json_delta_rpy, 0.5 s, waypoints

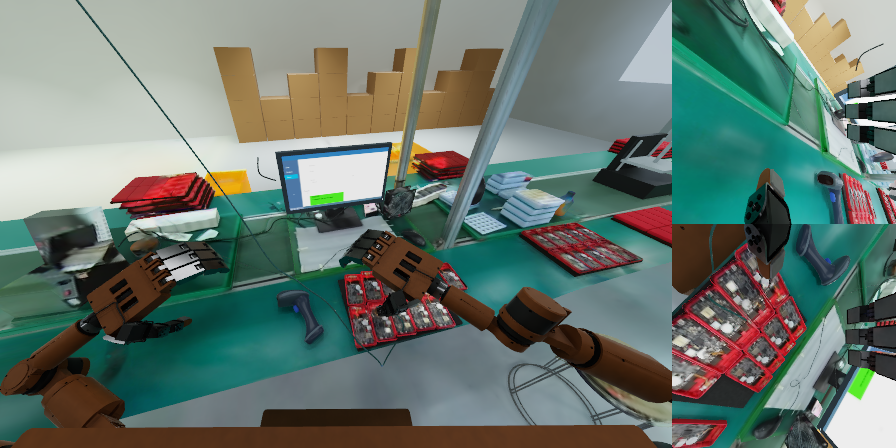R 454 -117 141, 9 -4 -99, -99 4 -10, 114, tips -129 -29 147, -226 -162 111, -203 -195 108, -176 -221 95. L 440 424 116, 33 -1 -94, 94 1 33, 121, tips -131 38 143, -217 178 106, -191 208 105, -161 233 94. Base. Camera 83 -2 672, 79 0 -61, 0 -100 0

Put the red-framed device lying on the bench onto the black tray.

{"right": {"position": {"x": -0.4, "y": 0.5, "z": 0.9}, "rotation": {"roll": 0.0, "pitch": -0.2, "yaw": 0.2}, "thumb": {"thumb_x": 0.3, "thumb_y": -0.2, "thumb_z": -0.1}, "index": {"index_x": 0.1, "index_y": 0.1, "index_z": 0.1}, "middle": {"middle_x": 0.1, "middle_y": 0.1, "middle_z": 0.1}, "ring": {"ring_x": 0.5, "ring_y": 0.3, "ring_z": 0.5}}, "left": {"position": {"x": 0.0, "y": 0.1, "z": 0.0}, "index": {"index_x": 0.2, "index_y": -0.2, "index_z": 0.2}, "middle": {"middle_x": 0.1, "middle_y": 0.0, "middle_z": 0.1}, "ring": {"ring_x": 0.2, "ring_y": -0.2, "ring_z": 0.3}}, "base": {"forward": 19.4, "left": -10.5, "turn_left": 2.8}}
